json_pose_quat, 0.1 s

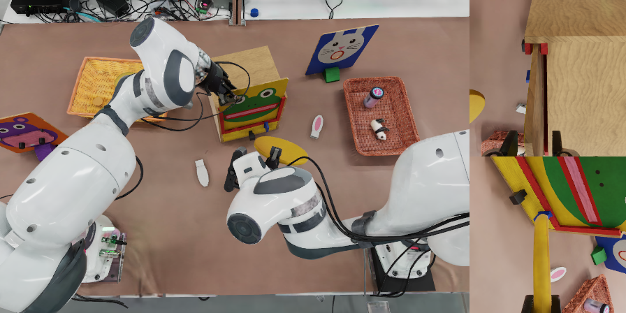R 185 -92 269, 65 -30 -70, 65 -24 72, 15. L 378 25 315, 13 -50 -85, 97 24 0, 30. Camera -98 23 1034, 35 0 -94, -1 -100 -1
{"right": {"position": [0.185, -0.092, 0.269], "rotation": [0.333, 0.761, 0.518, 0.203], "gripper": 0.015}, "left": {"position": [0.378, 0.025, 0.315], "rotation": [0.214, 0.592, 0.759, -0.164], "gripper": 0.030}}

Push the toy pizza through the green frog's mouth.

{"right": {"position": [0.179, -0.076, 0.245], "rotation": [0.374, 0.703, 0.541, 0.271], "gripper": 0.000}}
